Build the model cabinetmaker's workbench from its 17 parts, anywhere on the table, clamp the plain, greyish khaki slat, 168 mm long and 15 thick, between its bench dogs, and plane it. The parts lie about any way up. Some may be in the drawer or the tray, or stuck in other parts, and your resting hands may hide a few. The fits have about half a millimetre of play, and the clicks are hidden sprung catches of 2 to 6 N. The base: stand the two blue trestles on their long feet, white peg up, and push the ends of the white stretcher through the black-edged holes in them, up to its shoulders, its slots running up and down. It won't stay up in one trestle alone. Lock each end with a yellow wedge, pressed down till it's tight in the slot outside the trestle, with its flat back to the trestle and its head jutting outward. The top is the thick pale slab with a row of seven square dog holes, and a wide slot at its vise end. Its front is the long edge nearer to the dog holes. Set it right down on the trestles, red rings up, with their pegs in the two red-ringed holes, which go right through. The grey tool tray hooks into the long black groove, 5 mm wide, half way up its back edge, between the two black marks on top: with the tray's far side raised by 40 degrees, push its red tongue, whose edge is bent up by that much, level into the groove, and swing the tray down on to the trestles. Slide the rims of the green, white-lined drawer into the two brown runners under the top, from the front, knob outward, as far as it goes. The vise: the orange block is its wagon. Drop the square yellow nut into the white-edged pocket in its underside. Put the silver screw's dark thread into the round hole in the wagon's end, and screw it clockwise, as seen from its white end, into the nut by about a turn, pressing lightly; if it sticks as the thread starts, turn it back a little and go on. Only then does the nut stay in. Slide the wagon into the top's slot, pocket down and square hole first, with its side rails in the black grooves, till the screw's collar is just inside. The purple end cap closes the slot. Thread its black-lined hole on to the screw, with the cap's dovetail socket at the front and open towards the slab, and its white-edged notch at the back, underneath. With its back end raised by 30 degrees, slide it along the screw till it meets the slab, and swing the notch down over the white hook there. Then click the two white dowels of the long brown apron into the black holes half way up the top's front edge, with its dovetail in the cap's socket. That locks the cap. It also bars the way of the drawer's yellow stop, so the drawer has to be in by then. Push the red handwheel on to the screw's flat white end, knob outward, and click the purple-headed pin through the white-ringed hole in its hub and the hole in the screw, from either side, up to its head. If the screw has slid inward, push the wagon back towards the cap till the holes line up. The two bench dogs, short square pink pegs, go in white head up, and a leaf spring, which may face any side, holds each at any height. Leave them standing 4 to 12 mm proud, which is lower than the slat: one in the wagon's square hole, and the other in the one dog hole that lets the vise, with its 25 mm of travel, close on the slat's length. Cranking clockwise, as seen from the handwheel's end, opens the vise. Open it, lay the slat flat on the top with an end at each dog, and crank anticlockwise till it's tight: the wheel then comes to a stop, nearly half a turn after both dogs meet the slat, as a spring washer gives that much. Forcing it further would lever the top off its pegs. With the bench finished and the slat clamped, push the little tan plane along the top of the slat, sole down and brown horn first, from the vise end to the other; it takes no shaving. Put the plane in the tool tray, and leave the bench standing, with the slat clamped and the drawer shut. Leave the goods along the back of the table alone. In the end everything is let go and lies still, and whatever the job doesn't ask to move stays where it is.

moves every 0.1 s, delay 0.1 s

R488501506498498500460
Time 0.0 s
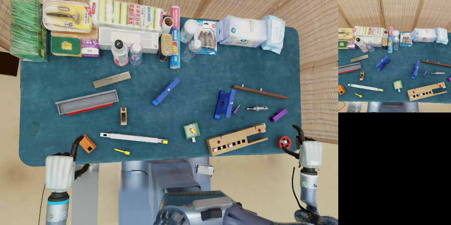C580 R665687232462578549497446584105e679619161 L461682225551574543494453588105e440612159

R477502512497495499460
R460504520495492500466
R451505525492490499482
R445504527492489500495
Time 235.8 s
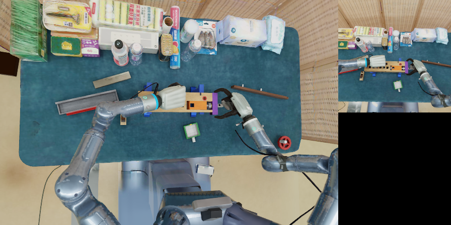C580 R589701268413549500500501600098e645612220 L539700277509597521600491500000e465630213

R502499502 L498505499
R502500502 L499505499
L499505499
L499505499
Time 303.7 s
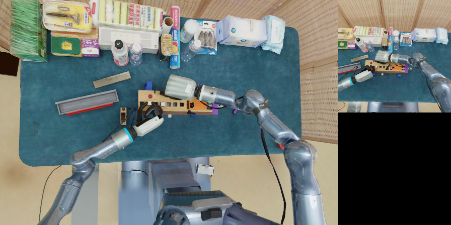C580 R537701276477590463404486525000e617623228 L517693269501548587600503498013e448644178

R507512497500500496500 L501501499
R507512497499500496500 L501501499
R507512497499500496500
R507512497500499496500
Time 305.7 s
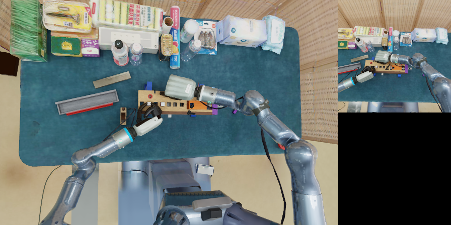C580 R537701276477590464404486525000e617623228 L517699269501548587600503497013e450648178

R507513497499500496500
R507513497500500496500
R507513497500499496500
R507512497500500496500 L500500500500500500517
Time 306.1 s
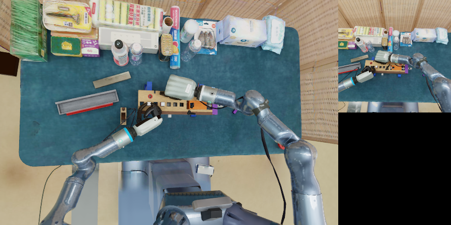C580 R537701276477590463404486526000e617623228 L517699269501548587600503497013e450648178

R507513497501499496500 L500500500500500500517
R507512497500500496500 L500500500500500500511
R507512497500500496500
R507512497500500496500
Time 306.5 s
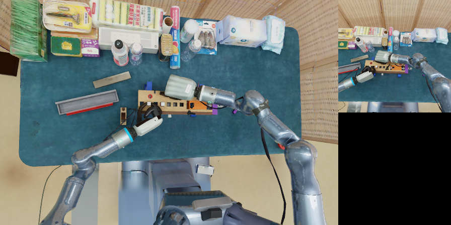C580 R537701276477590464404486525000e617623228 L517699269501548588600503497016e450648179

R507512497500500496500
R507512497499500496500
R506512497499499496500
R506512497500499496500
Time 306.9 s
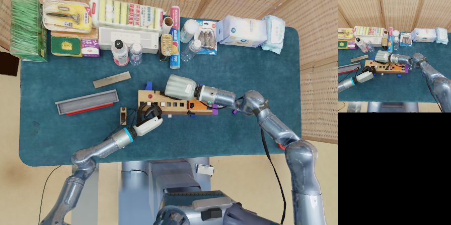C580 R537701276477590463404486526000e617623228 L517699269501548588600503497016e450648179

R507512497501499496500
R507512497500500497500
R507512497500500497500
R506512497500500496500
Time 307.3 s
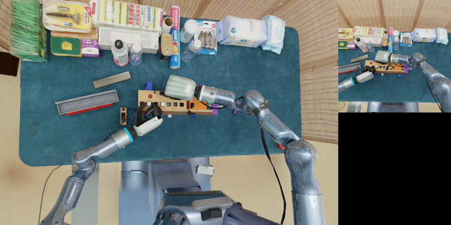C580 R537701276477590464404486525000e617623228 L517699269501548588600503497016e450648179

R506512497499500496500
R507512497499500496500
R507512497500499496500
R507512497500499496500
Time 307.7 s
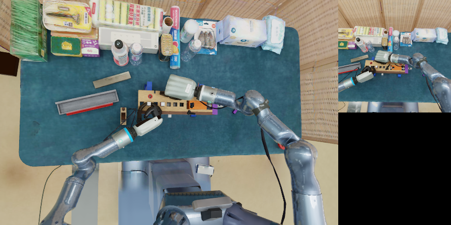C580 R537701276477590463404486526000e617623228 L517699269501548588600503497016e450648178

R507513497500499496500 L500490498
R507513497500500496500 L500480495
R507513497500500496500 L509472492495500499500
R507513497500500496500 L516471490490499499500
